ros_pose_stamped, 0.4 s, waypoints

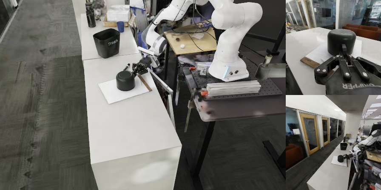R 500 -204 46, 66 70 -27, 72 -69 -1, 13. Camera 560 1007 957, -7 -74 -67, -99 10 0
pose: {position: {x: 0.5001, y: -0.2039, z: 0.0459}, orientation: {x: -0.736, y: -0.310, z: -0.553, w: 0.240}}
gripper: {position: 0.0133}

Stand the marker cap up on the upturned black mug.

pose: {position: {x: 0.5008, y: -0.2040, z: 0.0458}, orientation: {x: -0.736, y: -0.311, z: -0.552, w: 0.239}}
gripper: {position: 0.0382}
